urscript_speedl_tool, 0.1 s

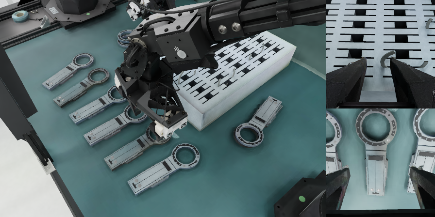R -33 428 318, -5 100 6, 62 8 -78, 66. L 15 424 645, 59 46 -67, -75 1 -66, 25. Camera 510, -1 77 64, 100 1 0

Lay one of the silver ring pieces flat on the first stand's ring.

speedl(in_tool([0.000, 0.000, 0.000, 0.00, 0.00, 0.00]), a=5) # right
rq_move(0) # right
speedl(in_tool([-0.008, 0.001, 0.019, 0.00, 0.00, 0.00]), a=5) # left
rq_move(161) # left
